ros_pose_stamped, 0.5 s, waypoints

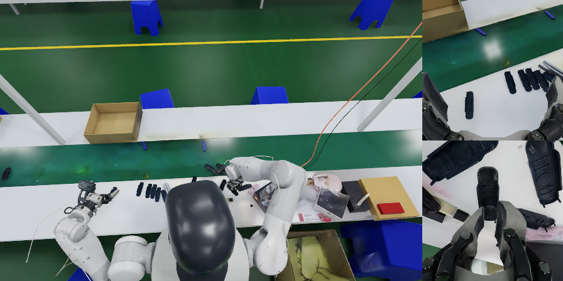R 388 -194 36, 0 0 -100, 58 -81 0, 13. L 351 451 247, 90 -34 -28, -35 -94 0, 126. Camera -102 -30 1280, 56 -3 -83, -6 -100 0
right_pose: {position: {x: 0.3880, y: -0.1941, z: 0.0358}, orientation: {x: 0.952, y: 0.306, z: 0.000, w: 0.002}}
right_gripper: {position: 0.0135}
left_pose: {position: {x: 0.3513, y: 0.4505, z: 0.2475}, orientation: {x: 0.788, y: -0.144, z: 0.589, w: 0.108}}
left_gripper: {position: 0.1262}

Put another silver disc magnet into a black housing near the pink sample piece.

right_pose: {position: {x: 0.3872, y: -0.1930, z: 0.0271}, orientation: {x: 0.952, y: 0.306, z: 0.000, w: 0.002}}
right_gripper: {position: 0.0082}
